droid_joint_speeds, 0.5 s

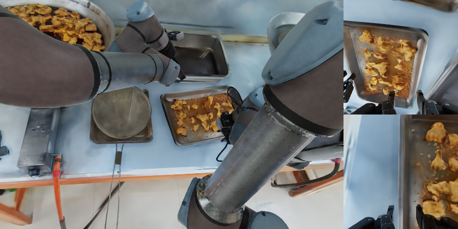R joints 55 -75 144 -164 -84 46, 401 -395 58, 14 1 -99, 98 16 14, 38. L joints 49 -49 82 -147 -116 28, 610 -213 202, -1 -59 -81, 96 21 -17, 38. Camera -9 6 829, 55 -21 -81, -12 -98 17

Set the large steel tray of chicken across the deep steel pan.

[0.01, 0.10, 0.00, -0.10, 0.00, 0.01, 0.57, -0.04, 0.10, -0.05, -0.10, 0.01, -0.03, 0.56]
